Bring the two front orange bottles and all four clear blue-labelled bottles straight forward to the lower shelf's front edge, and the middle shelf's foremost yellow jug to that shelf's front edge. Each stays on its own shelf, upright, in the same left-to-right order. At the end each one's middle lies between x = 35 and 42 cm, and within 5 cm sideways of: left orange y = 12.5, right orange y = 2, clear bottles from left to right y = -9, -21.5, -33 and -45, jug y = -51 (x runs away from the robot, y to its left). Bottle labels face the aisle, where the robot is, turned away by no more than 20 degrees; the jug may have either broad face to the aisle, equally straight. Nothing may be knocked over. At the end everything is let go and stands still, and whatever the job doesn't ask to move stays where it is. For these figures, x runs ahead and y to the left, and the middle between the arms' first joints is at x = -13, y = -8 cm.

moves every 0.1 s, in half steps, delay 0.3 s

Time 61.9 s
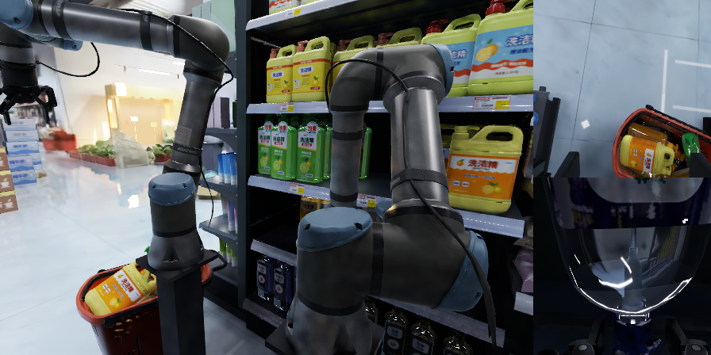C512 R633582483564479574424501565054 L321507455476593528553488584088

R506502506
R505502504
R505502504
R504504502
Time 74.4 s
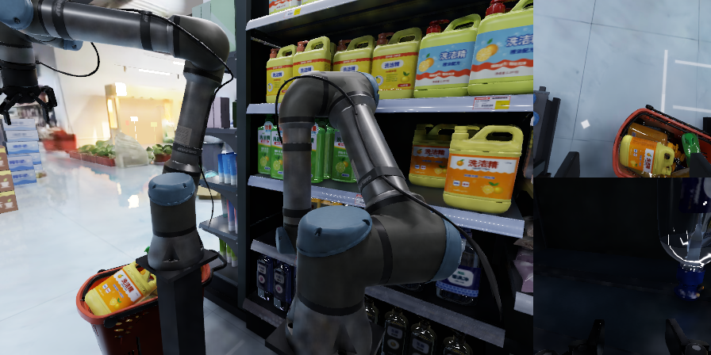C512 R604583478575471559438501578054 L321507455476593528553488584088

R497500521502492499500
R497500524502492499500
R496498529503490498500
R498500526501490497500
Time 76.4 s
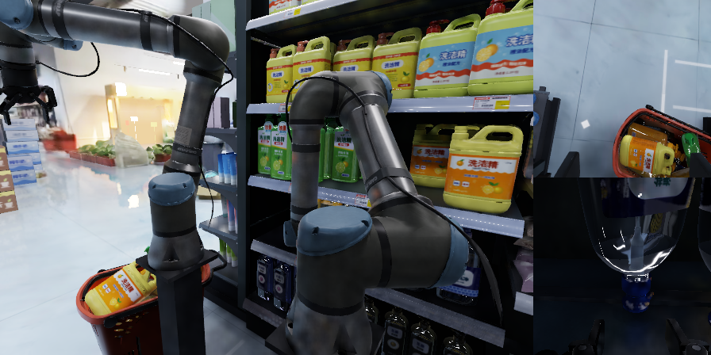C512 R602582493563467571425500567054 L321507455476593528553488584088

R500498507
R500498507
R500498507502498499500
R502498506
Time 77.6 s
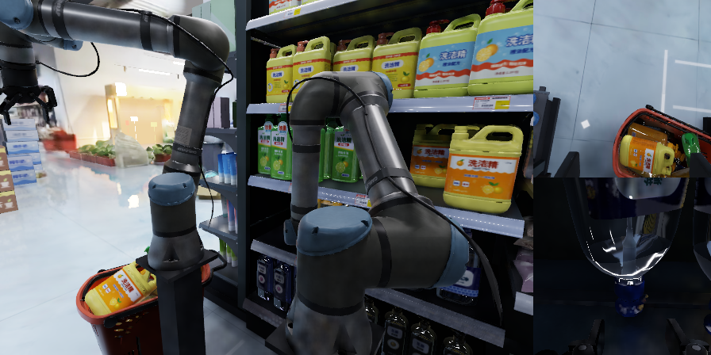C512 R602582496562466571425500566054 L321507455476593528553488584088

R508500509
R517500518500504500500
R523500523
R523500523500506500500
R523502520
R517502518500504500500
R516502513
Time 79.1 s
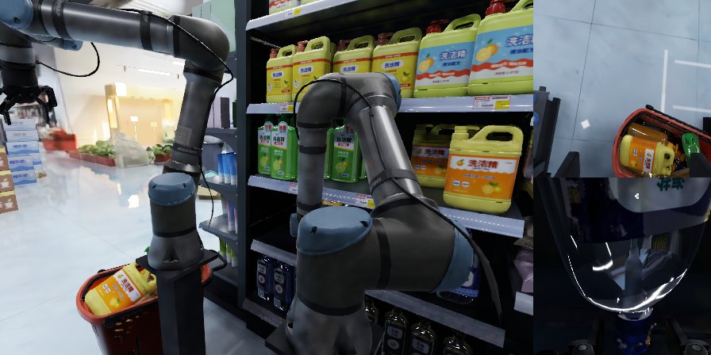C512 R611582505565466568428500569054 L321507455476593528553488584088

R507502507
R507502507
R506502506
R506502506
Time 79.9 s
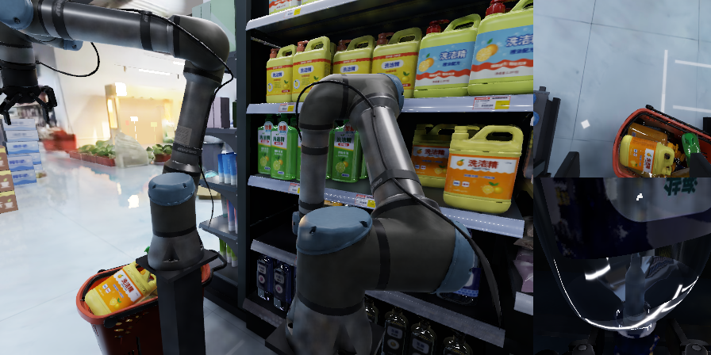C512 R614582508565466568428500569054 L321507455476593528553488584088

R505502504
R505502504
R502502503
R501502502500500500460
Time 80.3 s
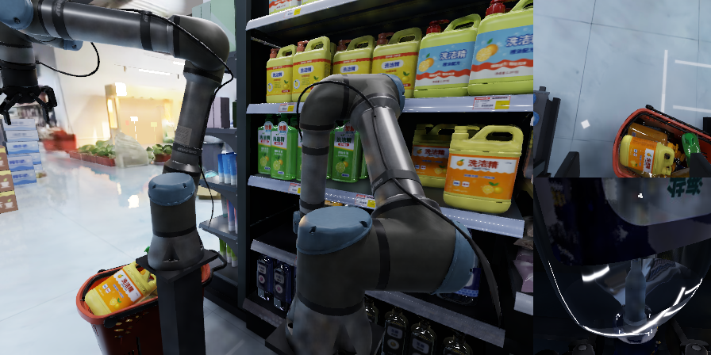C512 R614582508565466568428500569054 L321507455476593528553488584088

R500502500500500500460
R500502500500500500460
R500500500500500500463
R500500500500500500464
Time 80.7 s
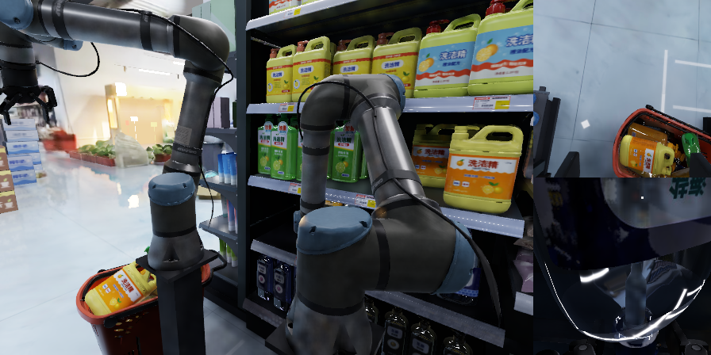C512 R615582509565466568428500569037 L321507455476593528553488584088

R500500500500500500464
R500500500500500500464
hold
hold
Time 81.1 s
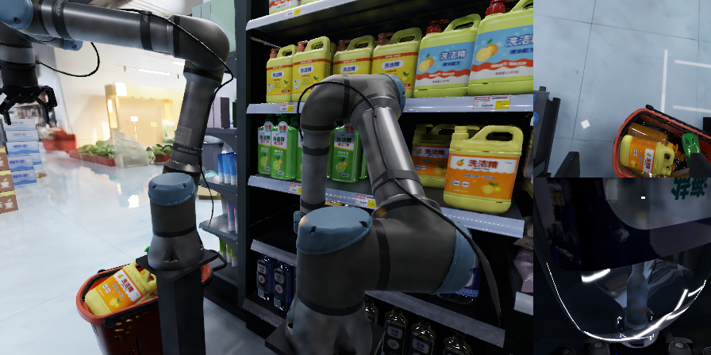C512 R615582509565466568428500569036 L321507455476593528553488584088

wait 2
R500496500
R500490500
R500492500
R500492500
R500494500
R500494500
R500494500
R500494500
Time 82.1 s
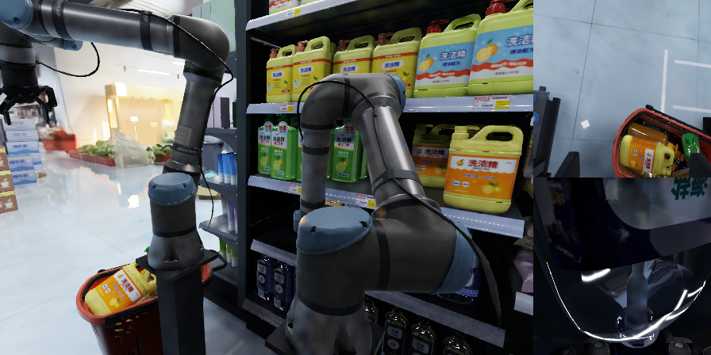C512 R615581509565466568428500569036 L321507455476593528553488584088

R500496500
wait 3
R497500488
R493500476500498500490
R491500468
R488500472500494500490
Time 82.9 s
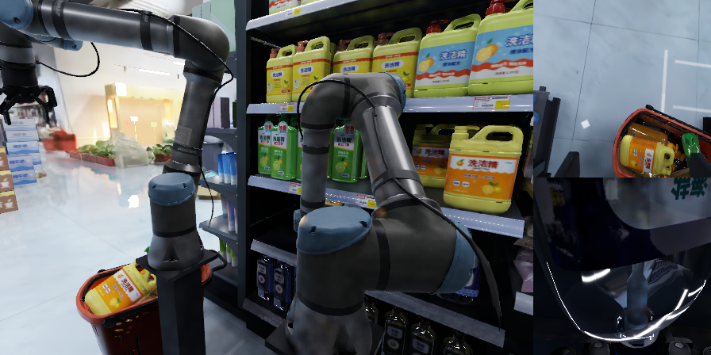C512 R615581508565466568428500569036 L321507455476593528553488584088

R489500473
R487500473500492500490
R487500473500492500490
R482500473500490500490
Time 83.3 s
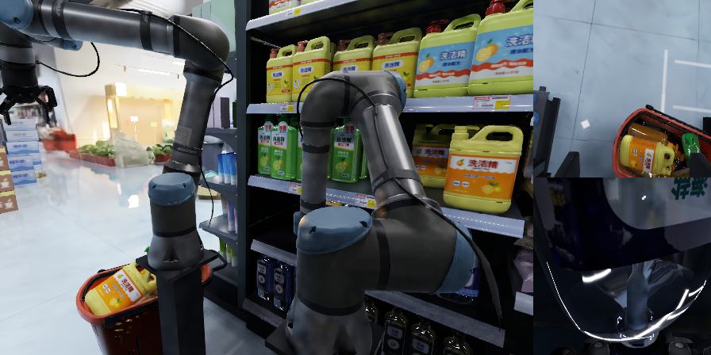C512 R613581503564466569426500568036 L321507455476593528553488584088

R482500473500490500490
R482500473500490500490
R484500477500490500490
R484500477500490500490
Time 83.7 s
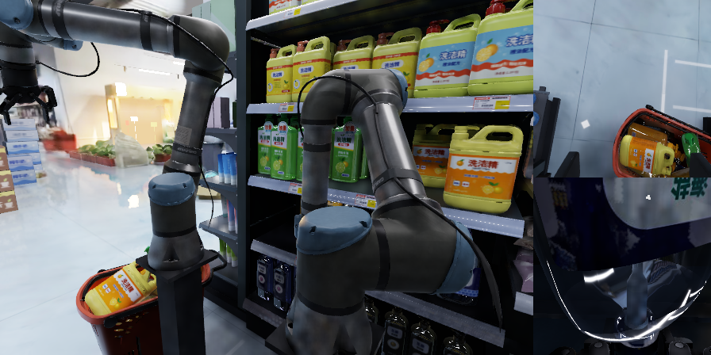C512 R609581497559466573422500563036 L321507455476593528553488584088

R482500476500490500490
R479500476500490500490
R479500476500490500490
R479500476500490500490
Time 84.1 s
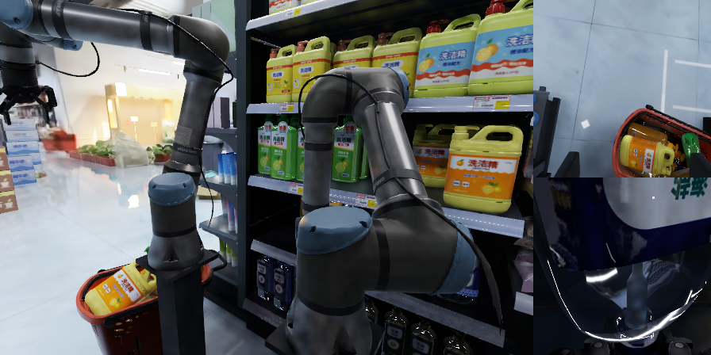C512 R607581493555466577419500558036 L321507455476593528553488584088

R479500476500490500490
R479500476500490500490
R487500484500494500490
R487500484500494500490
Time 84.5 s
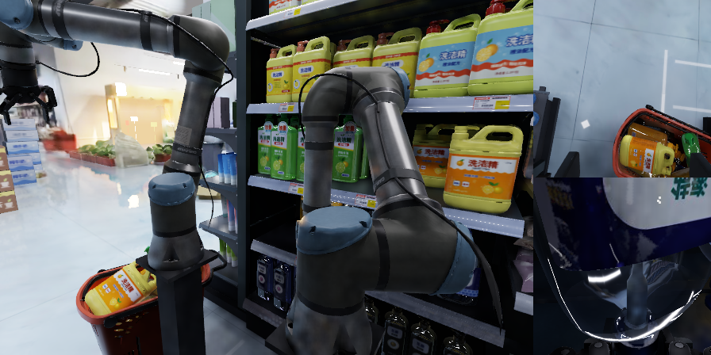C512 R603581488550466580415500553036 L321507455476593528553488584088

R487500480500494500490
R479502473500490500490
R482502473500490500490
R483504475500490500490
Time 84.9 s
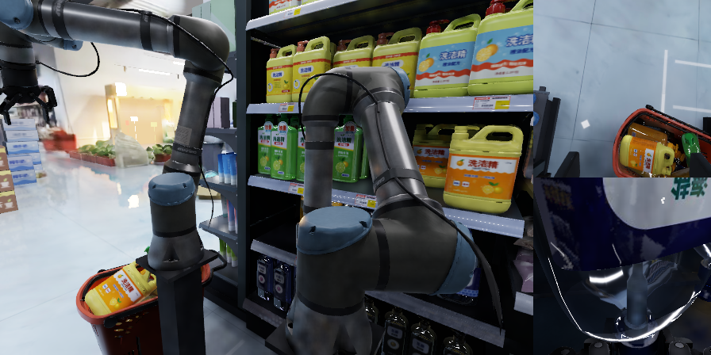C512 R599581484546466582413500549036 L321507455476593528553488584088

R486502478500492500490
R490504485
R491504487500494500490
R490504485498490501490
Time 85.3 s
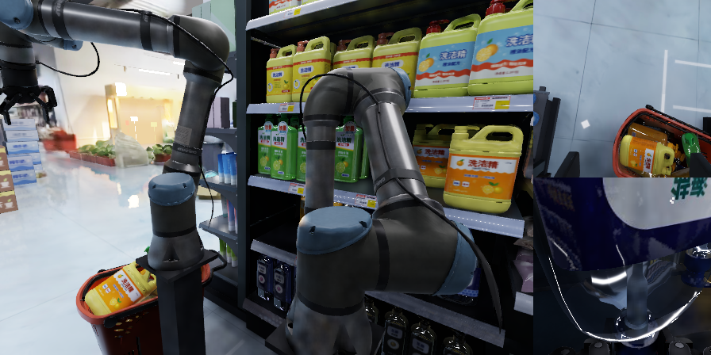C512 R596580480541466585410500543036 L321507455476593528553488584088

R489504483498488501490
R490502485498490501490
R491502487500492500490
R492502488500492500490
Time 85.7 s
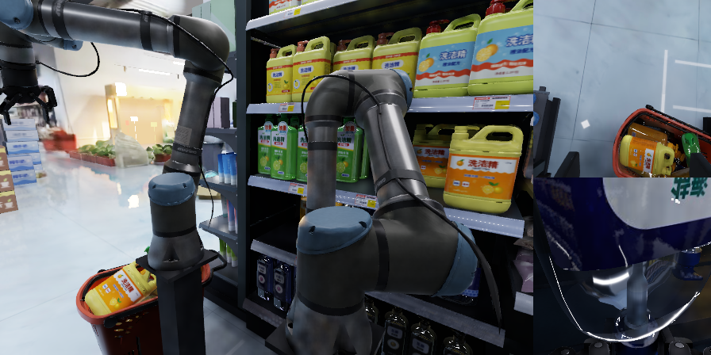C512 R595581478536466587408500539036 L321507455476593528553488584088

R493502490500492500490
R493504490500492500490
R496504493
R497504495500496500490
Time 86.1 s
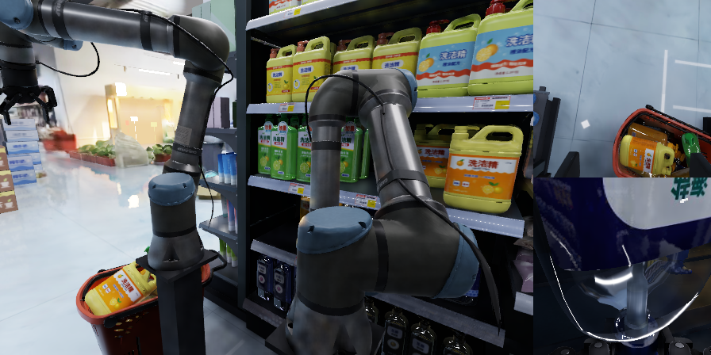C512 R593580476531466589406500533036 L321507455476593528553488584088

R497504495498494501490
R496504493498492501490
R497506492498494501490
R496504493500494500490
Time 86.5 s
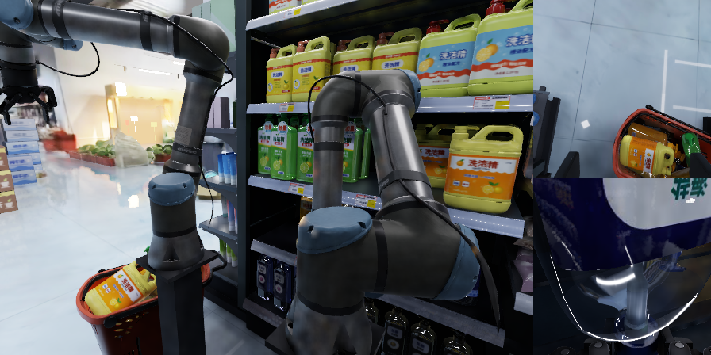C512 R592581475528466590405500530036 L321507455476593528553488584088

R496504493
R497504495500494500490
R497504495
R497504495500494500490
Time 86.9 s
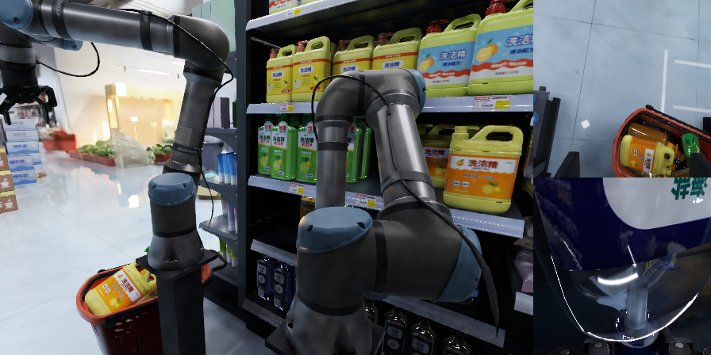C512 R591581474525466591404500526036 L321507455476593528553488584088

R497504495
R497506495500494500490
R498504497
R498506497498494501490
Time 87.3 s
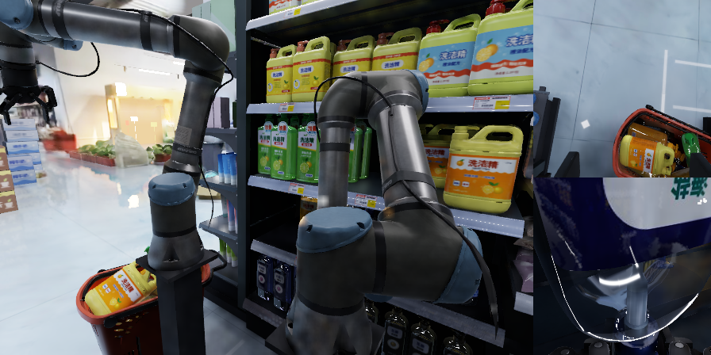C512 R590581473522466591403500523036 L321507455476593528553488584088

R498504497
R497504495500494500490
hold
hold
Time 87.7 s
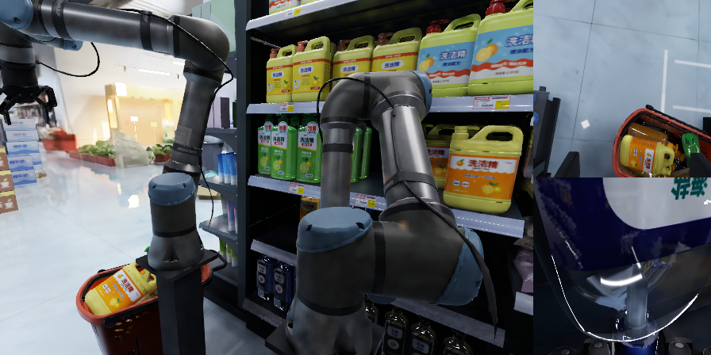C512 R590582472519466592402500520036 L321507455476593528553488584088

hold
hold
hold
hold
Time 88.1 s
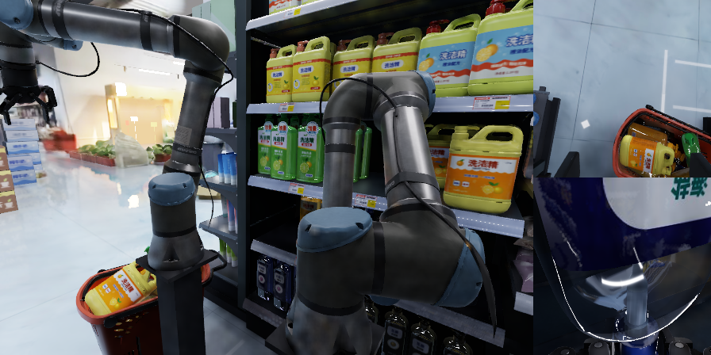C512 R590582472518466592402500519036 L321507455476593528553488584088

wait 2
R500500500500500500518
R500498500500500500518
R499498496500514500518
R500502493500528500513
R496504491498538501500
R496506491498538501500
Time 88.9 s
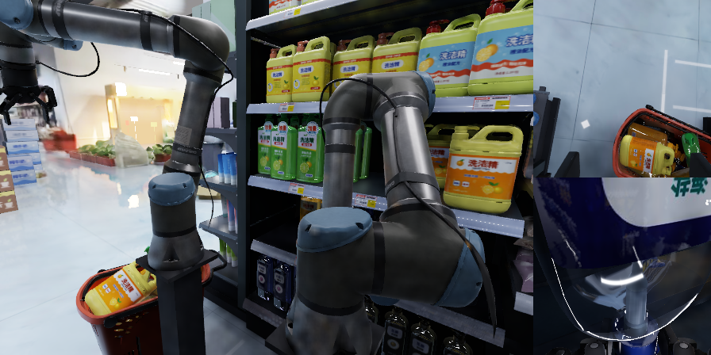C512 R590581472520465592402500521053 L321507455476593528553488584088

R494504492497536499500
R494506492497536499500
R493504493497540499500
R491504494498542501500
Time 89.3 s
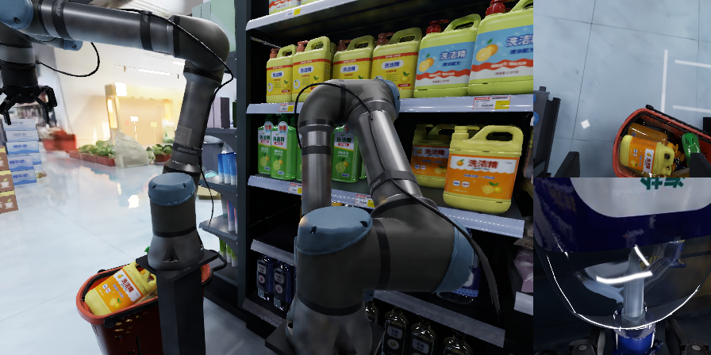C512 R589581470541465584410500544054 L321507455476593528553488584088

R489504495497542502500
R491504497497540502500
R490504499496536501500
R491504501497534499500
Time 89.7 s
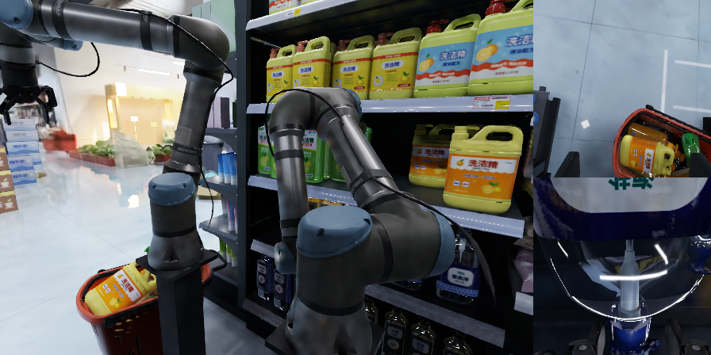C512 R588581469562466571425500566054 L321507455476593528553488584088

R491504501497530499500
R491504501498526501500
R491504501497524502500
R492504503497522502500
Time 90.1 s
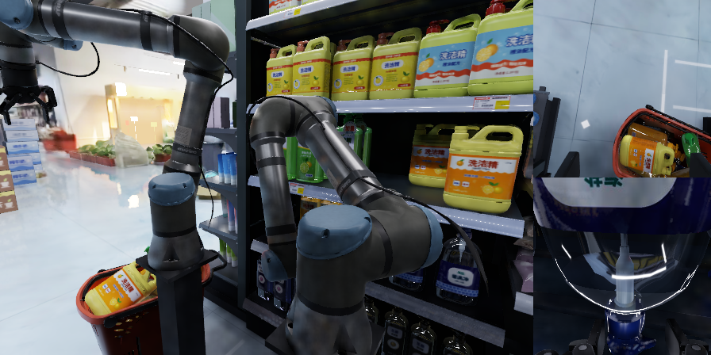C512 R586582469578467554443500582054 L321507455476593528553488584088

R492504506497522502500
R490504507497520502500
R488504511497520502500
R488504511497520502500
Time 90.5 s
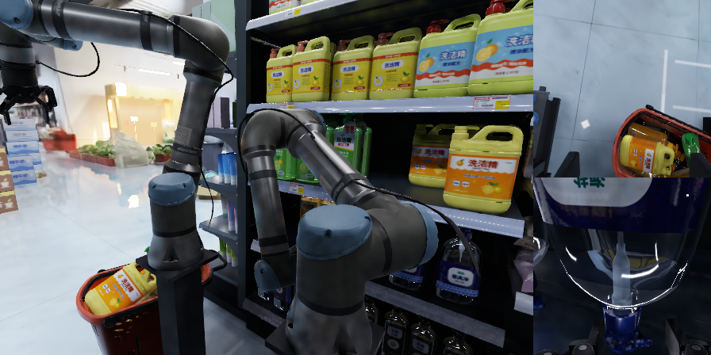C512 R585582470585469542455500590054 L321507455476593528553488584088

R486504519496514505500
R484504523496508505500
R484504530496496508500
R487502531497490507500
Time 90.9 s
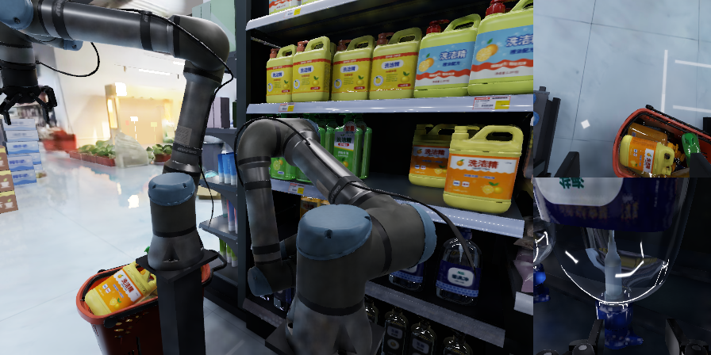C512 R582582472590472533466500594054 L321507455476593528553488584088

R489502527496488505500
R492502524498488504500
R492502524498486504500
R495500525498484504500
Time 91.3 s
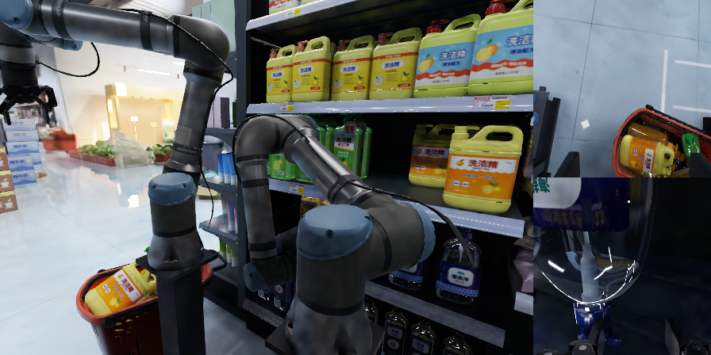C512 R580583477589475537462500592054 L321507455476593528553488584088

R496500522498486504500
R498500518498488504500
R499502517499488503500
R499502517498488501500
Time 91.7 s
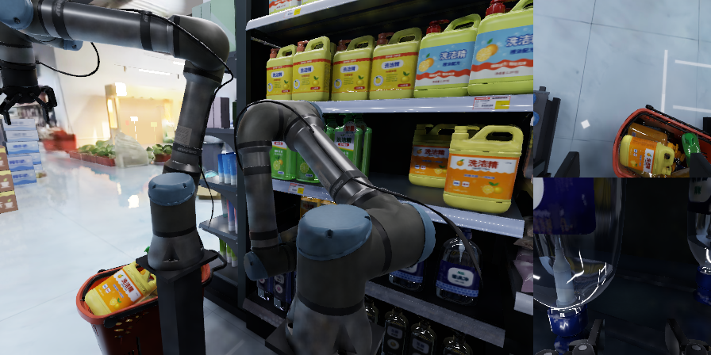C512 R579583482586478546453500588054 L321507455476593528553488584088

R498500518498488501500
R497498521498488501500
R500498522498488501500
R501498526498486501500
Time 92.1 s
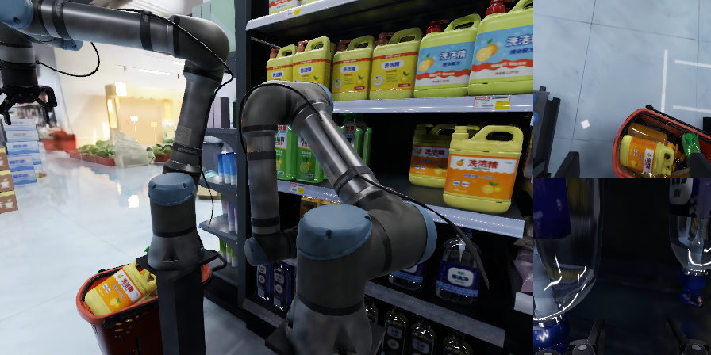C512 R578583485583479552446500584054 L321507455476593528553488584088

R498498530498486501500
R498498523498490501500
R500500522500492500500
R500500522500492500500
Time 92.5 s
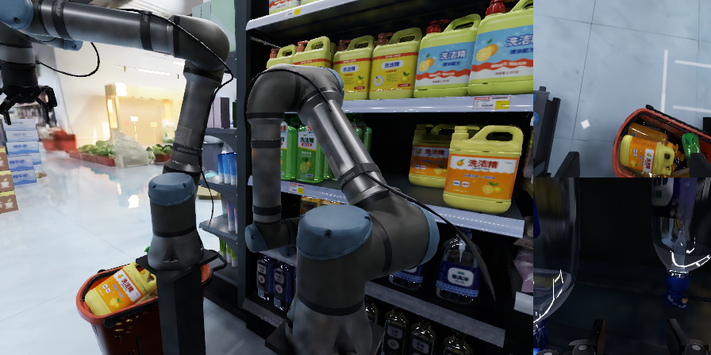C512 R578583491577481560439500579054 L321507455476593528553488584088

R501498526500492500500
R501498523498492501500
R502498521500492500500
R501500516
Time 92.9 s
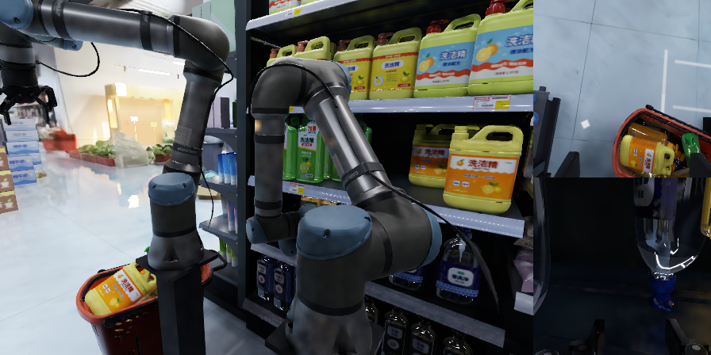C512 R578583494575481564435500576054 L321507455476593528553488584088

R502500513500496500500
R502502513499496498500
R502500513499494498500
R502500513
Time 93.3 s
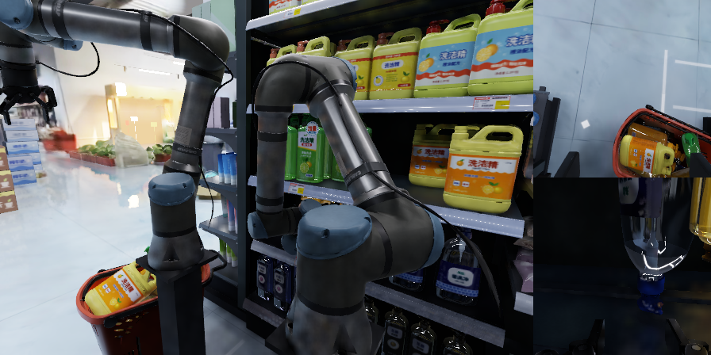C512 R578582498572481567432500573054 L321507455476593528553488584088

R502502511500496500500
R502500511500496500500
R501502509500494500500
R503502508
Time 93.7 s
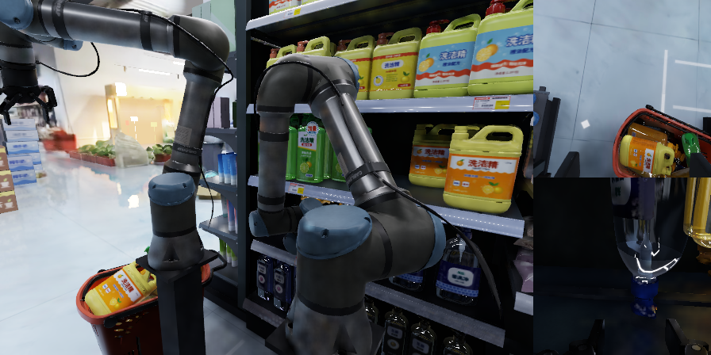C512 R578582500570480569430500571054 L321507455476593528553488584088

R503500508
R502500506499498498500
R502500506
R502502506499496498500
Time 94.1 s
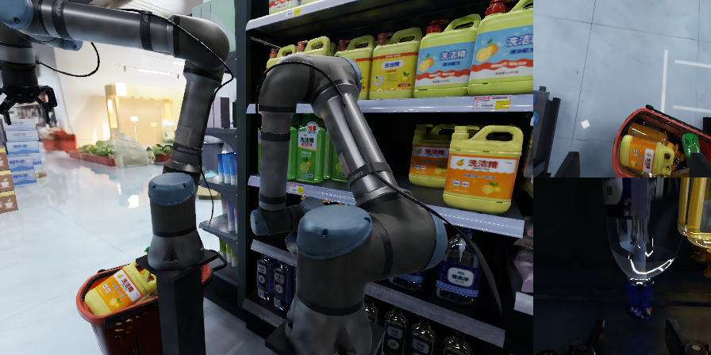C512 R578582502568480570428500570054 L321507455476593528553488584088

R502502506
R501502504
R502502503500498500500
R502502503
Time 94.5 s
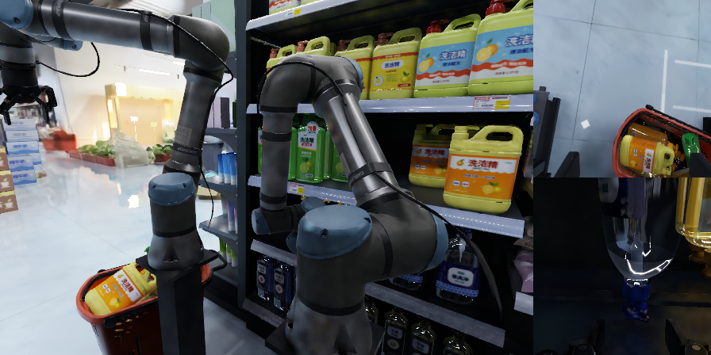C512 R578582503567480572427500568054 L321507455476593528553488584088

R501502504
R501504504499498498500
R501504504
R503504505
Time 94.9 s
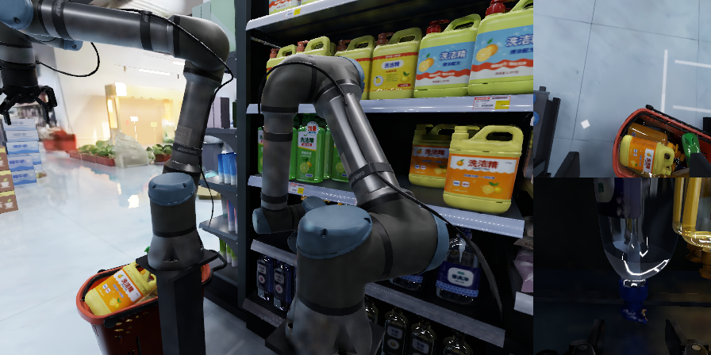C512 R578582504566479572426500567054 L321507455476593528553488584088

R501502504498498501500
hold
hold
hold
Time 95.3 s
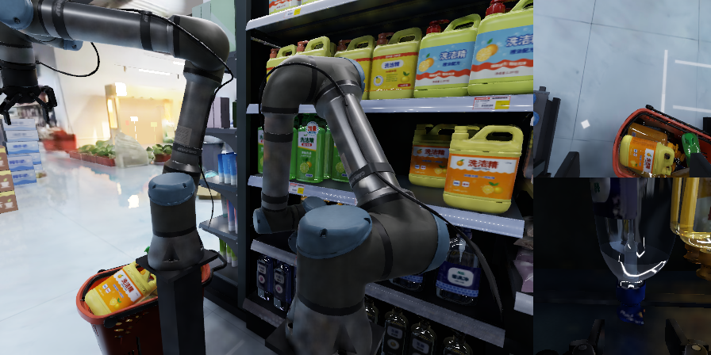C512 R579582505565479573425500566054 L321507455476593528553488584088

hold
R510500508
R518500517
R524500525
R523500523
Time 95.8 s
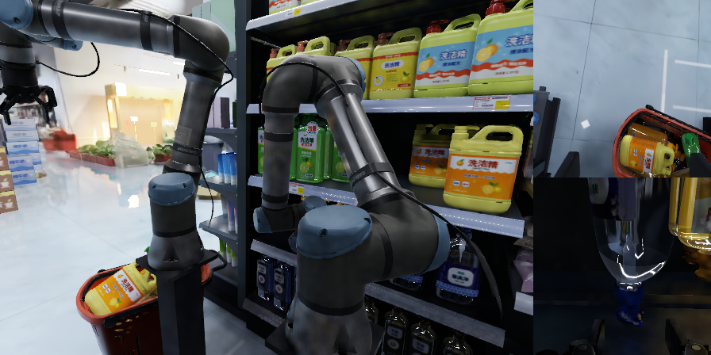C512 R579582505565480574425500566054 L321507455476593528553488584088

R522502522
R519502521
R513502516
R512502514
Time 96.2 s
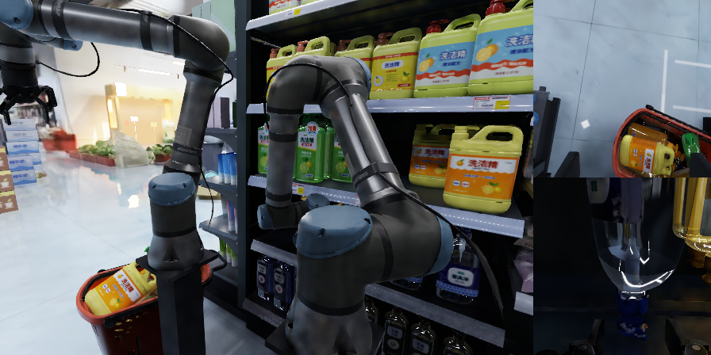C512 R583582510565480574425500566054 L321507455476593528553488584088

R512502514
R513502516
R512502514
R511502512
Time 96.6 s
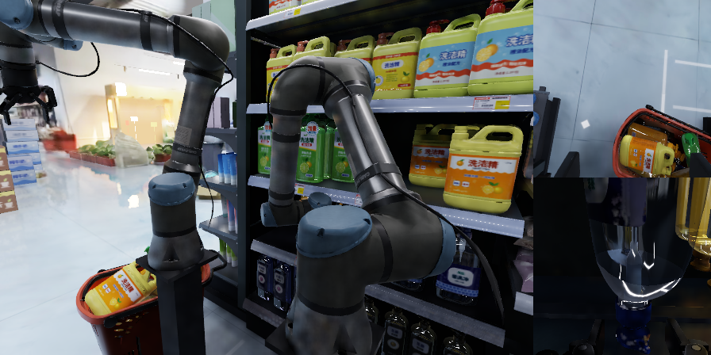C512 R586582513565480574425500566054 L321507455476593528553488584088

R511502512
R509502511
R508502509
R507502507
